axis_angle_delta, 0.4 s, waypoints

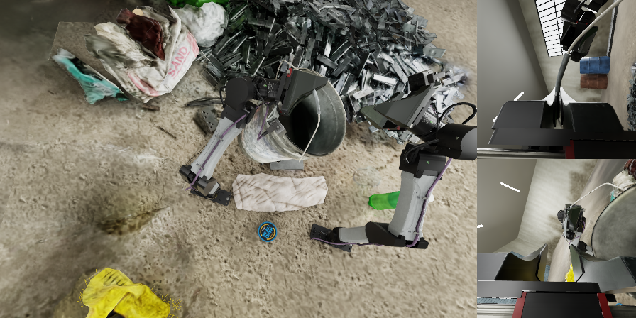R 284 -58 628, 12 96 25, 33 20 -92, 45. L 298 78 633, 1 -97 25, 29 -24 -93, 4. Camera -59 170 1058, 25 7 -97, 34 -94 2

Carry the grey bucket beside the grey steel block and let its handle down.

right position: 1.7 1.8 1.2; rotation: 0.22 0.92 -0.33 10.9; gripper: 4.4
left position: 1.5 -2.3 0.8; rotation: -0.99 0.03 -0.14 6.0; gripper: 0.0
